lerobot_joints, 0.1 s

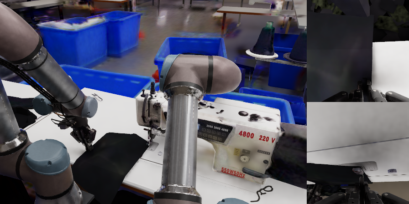R joints 108 -36 62 -58 -62 -163, 445 138 49, -86 24 -45, -27 -96 0, 9. L joints 97 -94 148 -141 -106 8, 280 364 23, -1 -29 -96, 0 96 -29, 9. Camera -413 -256 713, 81 37 -47, 41 -91 0
{"right_j1.pos": 107.5, "right_j2.pos": -36.3, "right_j3.pos": 62.3, "right_j4.pos": -57.8, "right_j5.pos": -61.5, "right_j6.pos": -162.5, "right_grip.pos": 10, "left_j1.pos": 96.6, "left_j2.pos": -94.1, "left_j3.pos": 148.2, "left_j4.pos": -141.4, "left_j5.pos": -106.4, "left_j6.pos": 7.7, "left_grip.pos": 10}

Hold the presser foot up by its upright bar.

{"right_j1.pos": 107.5, "right_j2.pos": -36.3, "right_j3.pos": 62.3, "right_j4.pos": -57.8, "right_j5.pos": -61.5, "right_j6.pos": -162.5, "right_grip.pos": 0, "left_j1.pos": 95.0, "left_j2.pos": -94.8, "left_j3.pos": 148.9, "left_j4.pos": -141.9, "left_j5.pos": -106.5, "left_j6.pos": 6.0, "left_grip.pos": 0}
